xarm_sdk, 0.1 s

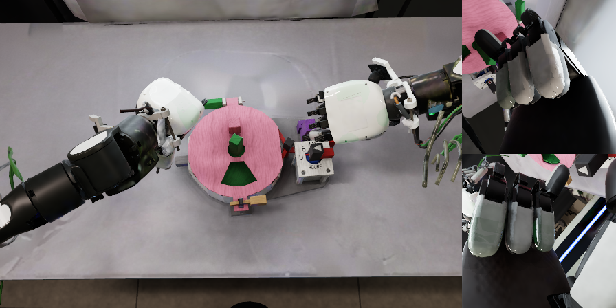R 437 -160 153, -18 16 -97, 5 -98 -17, 37, tips 32 101 74, 36 42 79, 25 72 2, 41 69 -11, 56 66 -23. L 404 127 168, -26 -25 -93, 90 -41 -14, 27, tips 29 -100 74, 32 -51 80, 11 -76 7, 25 -76 -5, 41 -76 -18. Camera 149 -4 856, 33 4 -94, 1 -100 -3
right.set_servo_cartesian([437.5, -160.0, 153.0, -169.8, 9.8, 4.8])
right.set_gripper_position(331)
right.move_thumb(31.9, 101.1, 73.8)
right.move_index(36.5, 41.8, 79.1)
right.move_middle(25.0, 71.8, 1.8)
right.move_ring(40.6, 68.6, -10.6)
right.move_little(56.1, 65.7, -22.8)
left.set_servo_cartesian([404.2, 126.7, 167.5, -171.4, 19.3, 68.6])
left.set_gripper_position(243)
left.move_thumb(28.5, -100.3, 73.5)
left.move_index(31.5, -51.0, 79.6)
left.move_middle(10.8, -76.4, 7.1)
left.move_ring(25.3, -76.4, -5.0)
left.move_little(40.6, -76.1, -17.7)

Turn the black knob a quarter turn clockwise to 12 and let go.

right.set_servo_cartesian([437.4, -160.1, 153.1, -169.7, 9.8, 4.7])
right.set_gripper_position(389)
right.move_thumb(31.9, 100.6, 73.8)
right.move_index(36.5, 42.1, 79.0)
right.move_middle(25.0, 71.8, 1.7)
left.set_servo_cartesian([400.7, 156.7, 164.0, -171.5, 19.6, 69.7])
left.set_gripper_position(303)
left.move_thumb(28.6, -99.8, 73.4)
left.move_index(31.5, -51.6, 79.4)
